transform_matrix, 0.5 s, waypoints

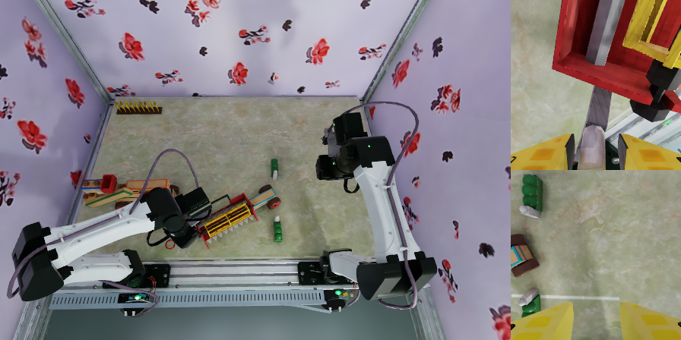R 247 -280 230, 32 2 -95, 7 -100 0, 31. L 104 149 97, 2 2 -100, -71 -71 -3, 30. Camera -121 -44 912, 48 -3 -88, -2 -100 2
right matrix: 0.946 0.067 0.317 0.247 0.062 -0.998 0.023 -0.280 0.318 -0.002 -0.948 0.230; gripper: 0.031
left matrix: 0.708 -0.706 0.024 0.104 -0.707 -0.707 0.020 0.149 0.003 -0.031 -1.000 0.097; gripper: 0.030

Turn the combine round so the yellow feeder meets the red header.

right matrix: 0.947 0.067 0.315 0.248 0.063 -0.998 0.023 -0.280 0.316 -0.002 -0.949 0.230
left matrix: 0.610 -0.793 0.010 0.135 -0.792 -0.610 -0.010 0.156 0.014 -0.002 -1.000 0.163; gripper: 0.071
